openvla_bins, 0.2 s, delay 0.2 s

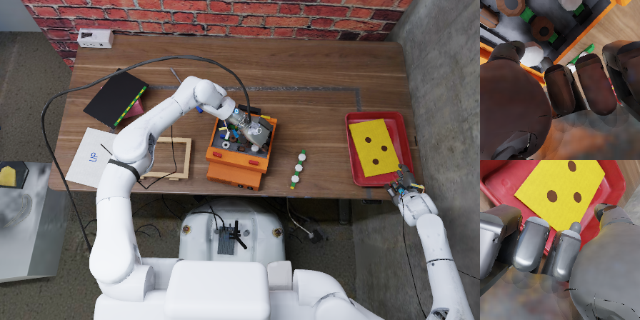R 573 33 1223, -2 -77 63, -18 -62 -76, 26, tips -19 -138 247, -16 -171 247, -3 -137 150, 18 -140 143, 34 -152 127. L 56 -51 1268, 2 22 98, 99 12 -4, 25, tips -45 149 237, -44 182 237, -19 146 142, 0 150 132, 19 159 122. Camera 1306, 1 -32 -95

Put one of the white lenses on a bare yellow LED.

128 128 128 128 128 128 77 128 128 128 128 128 128 128 128 128 128 128 128 128 128 128 122 105 126 128 123 109 32 128 128 128 128 128 128 128 128 128 128 128 128 128 128 128
